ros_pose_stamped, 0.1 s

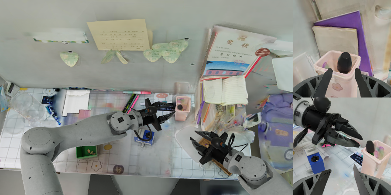R 349 -200 238, 59 66 -46, 74 -67 0, 36. L 487 -117 171, 42 -86 -28, -90 -42 -7, 36. Camera 66 -32 1227, 41 2 -91, 4 -100 -1
right_pose: {position: {x: 0.3487, y: -0.1999, z: 0.2378}, orientation: {x: -0.782, y: -0.347, z: -0.472, w: 0.211}}
right_gripper: {position: 0.0359}
left_pose: {position: {x: 0.4871, y: -0.1172, z: 0.1714}, orientation: {x: 0.665, y: -0.448, z: 0.519, w: 0.297}}
left_gripper: {position: 0.0359}

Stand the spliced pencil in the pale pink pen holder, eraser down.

right_pose: {position: {x: 0.3489, y: -0.1998, z: 0.2381}, orientation: {x: -0.782, y: -0.347, z: -0.472, w: 0.211}}
right_gripper: {position: 0.0365}
left_pose: {position: {x: 0.4865, y: -0.1156, z: 0.1732}, orientation: {x: 0.662, y: -0.450, z: 0.521, w: 0.297}}
left_gripper: {position: 0.0356}
